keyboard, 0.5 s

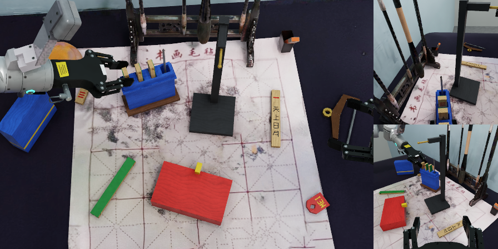R 254 615 280, -83 26 49, 51 0 86, 72. L -118 679 412, 81 50 31, 35 2 -94, 30. Camera 808, 0 91 41, 100 0 0

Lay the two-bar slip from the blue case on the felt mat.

L> d1 x30
